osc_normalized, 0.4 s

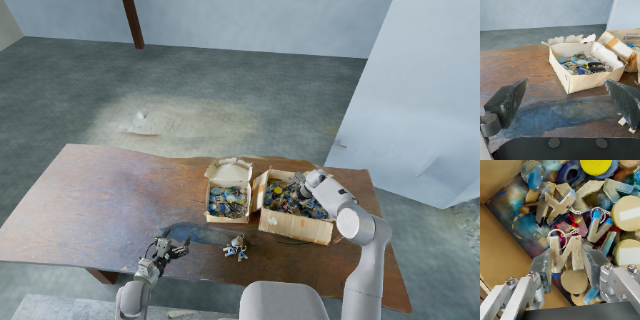R 678 -143 66, 18 21 -96, 76 -65 0, 37. L 420 338 199, 93 -25 -26, -26 -97 0, 88. Camera -52 79 1188, 67 4 -74, 9 -100 3

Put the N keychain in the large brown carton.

[0.000, 0.001, -0.009, -0.002, -0.003, 0.008, -0.19, 0.000, 0.000, 0.000, 0.000, 0.000, 0.000, -1.00]
